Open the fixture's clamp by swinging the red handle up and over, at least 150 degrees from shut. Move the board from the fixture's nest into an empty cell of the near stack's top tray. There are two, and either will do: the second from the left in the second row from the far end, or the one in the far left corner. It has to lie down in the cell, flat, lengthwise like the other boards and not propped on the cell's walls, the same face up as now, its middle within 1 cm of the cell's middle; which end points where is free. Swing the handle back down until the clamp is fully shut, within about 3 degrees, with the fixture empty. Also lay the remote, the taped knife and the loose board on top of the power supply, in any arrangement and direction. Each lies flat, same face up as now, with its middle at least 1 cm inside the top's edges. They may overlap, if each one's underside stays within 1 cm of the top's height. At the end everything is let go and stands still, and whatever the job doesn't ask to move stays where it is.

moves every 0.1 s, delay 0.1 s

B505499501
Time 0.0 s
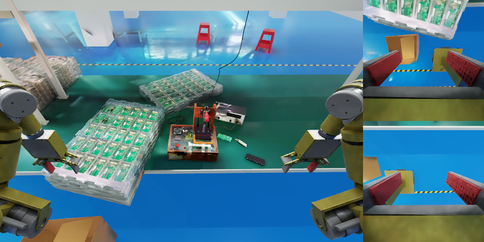C543 R606652337501600500600499502085e618623294 L390653336499600498600501500084e380624293 E500543

R499498503 B510498500
R499498503 B514497500
B518496500
B519495500
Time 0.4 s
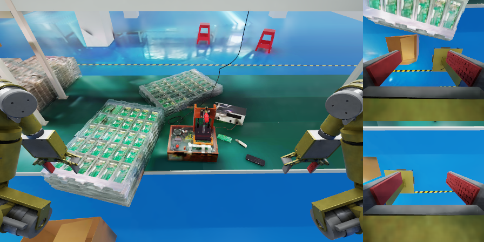C542 R613649341502600500600498501084e624620297 L396651341499600498600501499084e386621298 E500543

B519495500
B519495500
B519495500
B519495500
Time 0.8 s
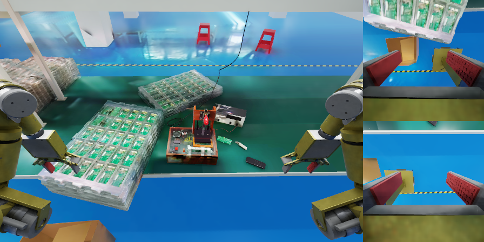C543 R607646340501600500600499500084e618617297 L390647342499600498600501499084e380618299 E500543

B519496500
B519496500
B519496500
B519495500
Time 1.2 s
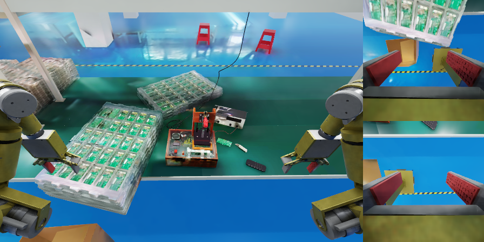C543 R604646337501600500600499501084e615617294 L387647337499600498600501500084e377618294 E500543

B519495500
B520495500
B520495500
B520495500
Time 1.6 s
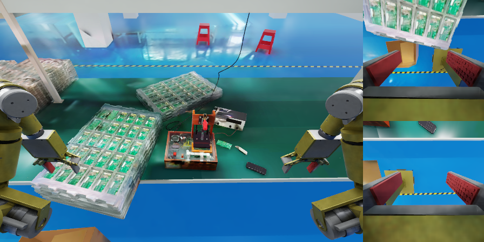C543 R608648339501600500600499501084e619619296 L391649338499600498600501500084e381620295 E500543

B519495500
B519496500
B519496500
B519496500
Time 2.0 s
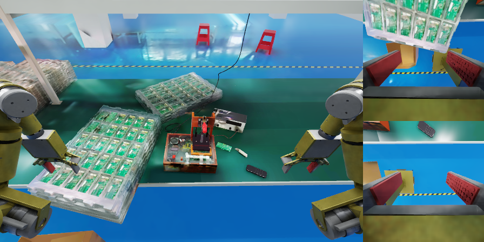C543 R608649340501600500600499501084e619620297 L392650340499600498600501500084e381621297 E500543

B519495500
B519495500
B519495500
B519495500
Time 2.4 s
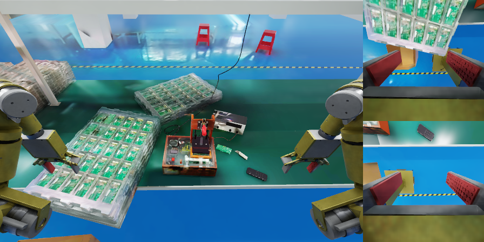C543 R610648338501600500600499501084e621620295 L394650338499600498600501500084e383621295 E500543

B519495500
B520495500
B520496500
B520496500
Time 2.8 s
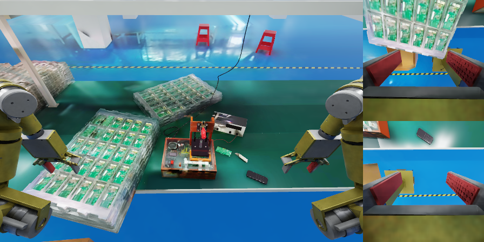C542 R609645340501600500600499501084e620617296 L392647339499600498600501500084e382618296 E500543

B519496500
B519495500
B519495500
B519495500
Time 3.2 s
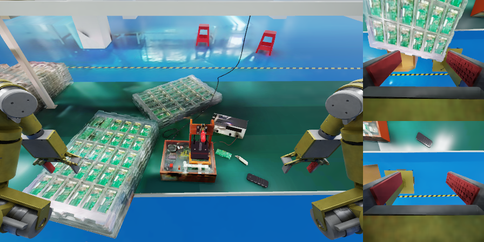C543 R609642336501600500600499499084e619613292 L393644339499600498600501498084e381614296 E500543

B519495500
B519495500
B519496500
B519496500
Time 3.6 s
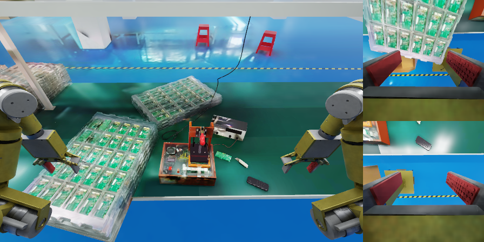C542 R608643340501600500600499501084e619614296 L391644339499600498600501500084e381615296 E500543

B519496500
B519495500
B520495500
B520495500
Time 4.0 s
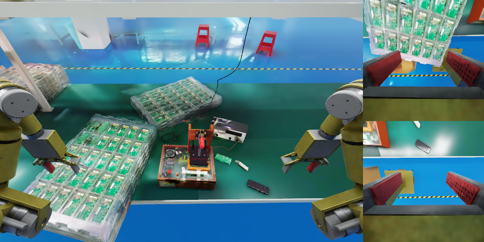C543 R609647341501600500600499501084e621618298 L393648340499600498600501500084e382619297 E500543

B520495500
B519495500
B519495500
B519496500
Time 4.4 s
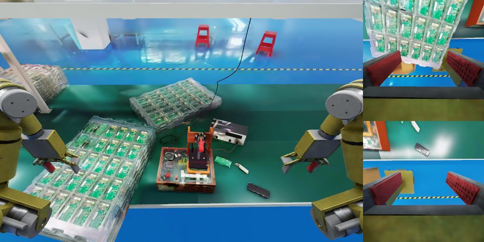C543 R612650341501600500600499501084e623621297 L395651340499600498600501500084e384622297 E500543

B519496500
B519496500
B519495500
B519495500
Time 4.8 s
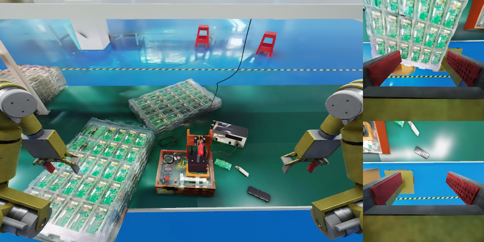C543 R609647339501600500600499502084e620619296 L392649338499600498600501500084e382620294 E500543

B519495500
B519495500
B520495500
B520496500
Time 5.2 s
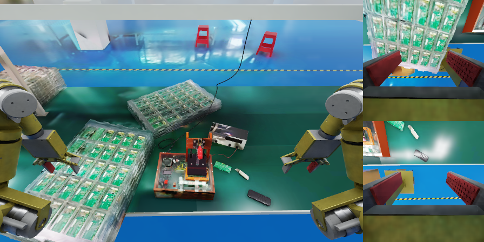C543 R612647340501600500600499500084e623618296 L396648341499600498600501499084e385619298 E500543

B520496500
B519496500
B519495500
B519495500
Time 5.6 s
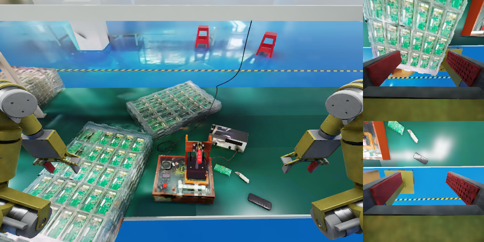C542 R609646339501600500600499500084e620617296 L393647341499600498600501499084e382618298 E500543

B519495500
B519495500
B519495500
B519495500
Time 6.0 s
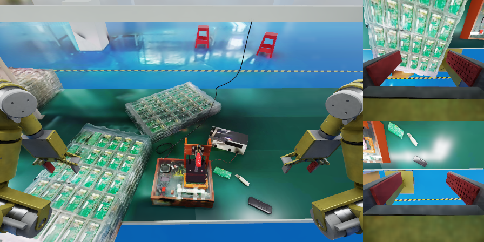C542 R607645338501600500600499501084e618617294 L390647338499600498600501499084e379618295 E500543

B519496500
B519496500
B519496500
B520495500
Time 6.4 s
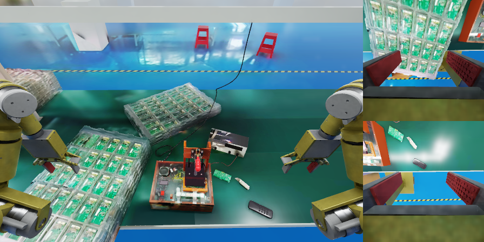C544 R614649337501600500600499502084e625620293 L397650335499600498600501500084e387621292 E500543

B520495500
B520495500
B519495500
B519495500
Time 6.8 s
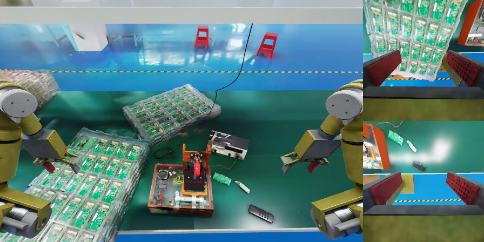C543 R604645341501600500600499501084e615616298 L387646341499600498600501499084e377617298 E500543

B519495500
B519496500
B519496500
B519496500
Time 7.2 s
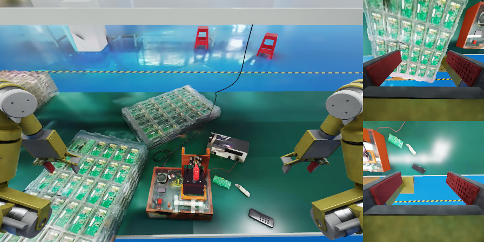C542 R602646340501600500600499501084e613617296 L385647339499600498600501500084e375618296 E500543

B519495500
B519495500
B519495500
B520495500
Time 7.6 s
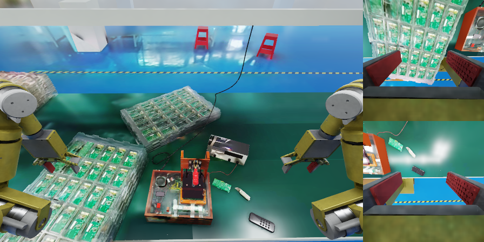C543 R607647337501600500600499501084e617619294 L390649337499600498600501499084e379620294 E500543

B520495500
B520496500
B519496500
B519496500
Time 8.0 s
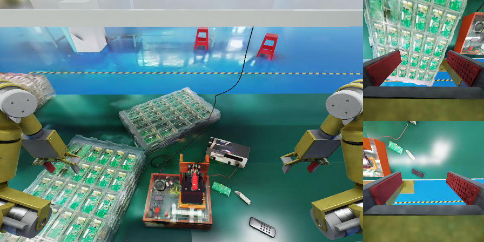C543 R609648337501600500600499501084e621619294 L393650336499600498600501500084e383620293 E500543

B519495500
B519495500
B519495500
B519495500
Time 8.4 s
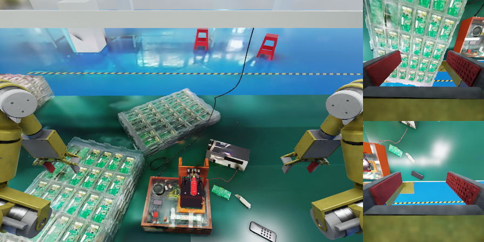C543 R609649338501600500600499501084e620620294 L392650337499600498600501500084e382621294 E500543

B519495500
B519495500
B519496500
B519496501
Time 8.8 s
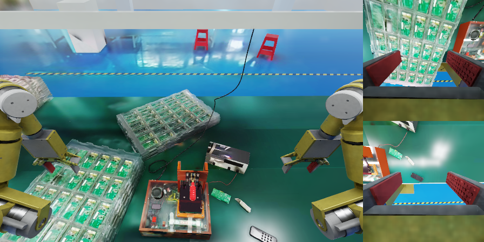C543 R607649337501600500600499501084e617620293 L390650337499600498600501499084e379621294 E500543

B520496500
B515496500
B510497500
B505498500
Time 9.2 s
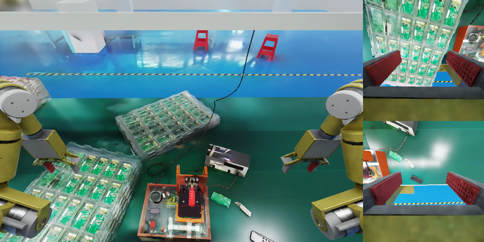C543 R608646338501600500600499501084e619617294 L392647337499600498600501500084e381618294 E500543

hold
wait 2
R497501499499504501471
R493501498497507503471
R486501496494514506478
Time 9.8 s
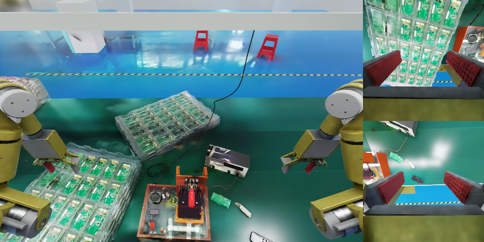C543 R607648337499600498600501496058e617618295 L391649337499600498600501500084e381619294 E500543

R481502494492520509500e487498504
R473503493489527512506e482500503
R469503491487534514500
R464503490486536516500
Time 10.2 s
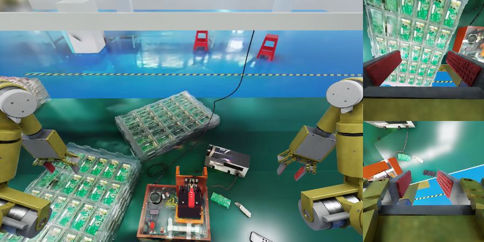C543 R596649334479597487588513454053e608619296 L391649337499600498600501500084e381619294 E500543

R463504490485537517500
R462504491485538517500e473510489
R462503491485538517500e474512484
R464504490483537517500
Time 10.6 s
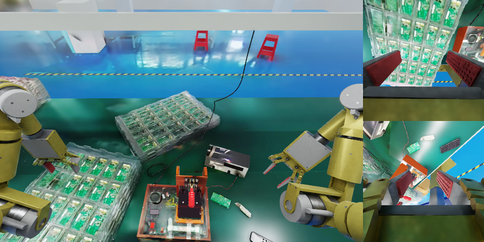C543 R580650330448584488542513410053e594621292 L391649337499600498600501500084e381619294 E500543

R462505490482536517500
R459505489477532517500
R458506487472528519500e473506481
R456507487468522520500e482506483
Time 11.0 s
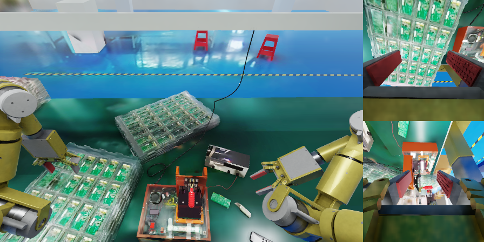C543 R562652326423564495492482402053e579624285 L391649337499600498600501500084e381619294 E500543

R458509486465517520500
R458509487464515521500
R458508488464515522500e492512477
R460508488466515521500e501524462
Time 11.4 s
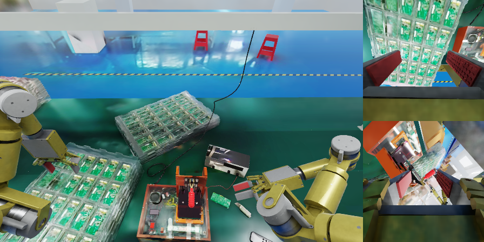C543 R543655321406531491484430431053e573627277 L391649337499600498600501500084e381619294 E500543

R463510487467514519500
R470508488472510516500
R476508490478509513500
R483505493486506509500e504513467
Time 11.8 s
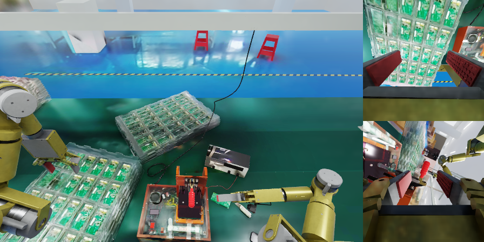C543 R530658318400504502495405469053e573634262 L391649337499600498600501500084e381619294 E500543

R490506493491503505500
R496502497495501502500
Re503502495
Re503502496
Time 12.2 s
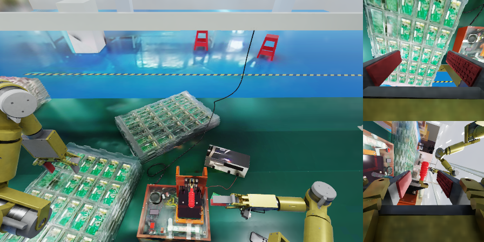C543 R527658316400500504500403477053e574637255 L391649337499600498600501500084e381619294 E500543

hold
hold
hold
R492500501
R484500501
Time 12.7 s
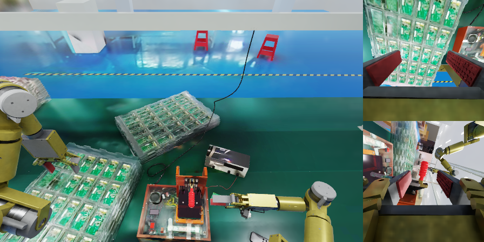C543 R526659317400500504499403477053e574638253 L391649337499600498600501500084e381619294 E500543

R473500501e506508478
R465501501e508508476
R466500498 Le491498499
R472500500 Le489497499
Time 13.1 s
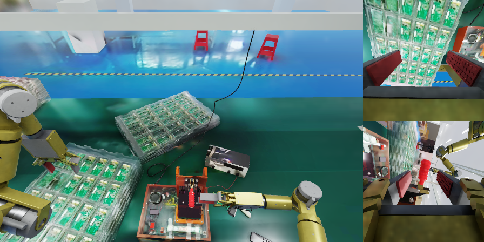C543 R513659318400500504499403477053e576640247 L392649337500600498600500501084e381619294 E500543

R477500500e505504489
R481500499e507504490
R491501498500500500478
R498500498500500500478
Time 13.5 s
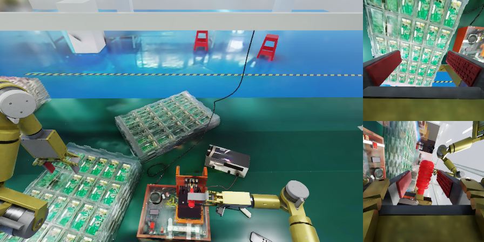C543 R505659318400500504499403477047e576641244 L391649337499600498600501500084e379619294 E500543

R500500500500500500485
hold
hold
hold
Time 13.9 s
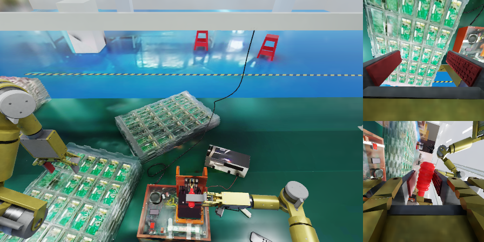C543 R505659318400500504499403477033e577641243 L391649337499600498600501500084e378619293 E500543

R500498499497500500500 L507503500501502497471
R500497499494500500500 L515507500501504493471
R500493498487500501500e511504493 L528513499501508487478e493510486
R500490498481500501500e515505491 L538518498503512482500e492514480
R501488497474500501500 L541520497503513481506
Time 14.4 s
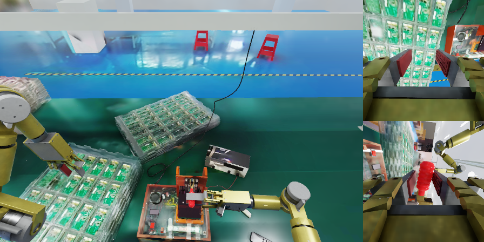C543 R506657317400500504500400497033e578641241 L403654337518598501598482487052e378623288 E500543

R500483498469500501500 L544521497503513480500
R500480502465500502500e506502498 L545521498503513479500
R500478506461500502500e512503501 L545521497503513479500
R500481507462499501500 L545521497503513479500
